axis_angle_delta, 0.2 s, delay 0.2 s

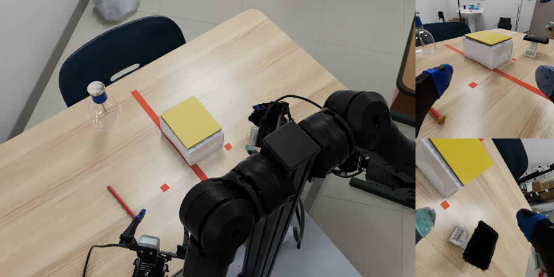R 228 -133 170, 87 19 -45, 48 -58 67, 91. L 175 169 134, 67 -74 9, -74 -67 2, 91. Camera -210 326 1150, 42 -31 -86, -59 -81 0

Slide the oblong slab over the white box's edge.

right position: 5.4 3.4 -0.7; rotation: 0.57 0.43 -0.70 18.4; gripper: 7.0
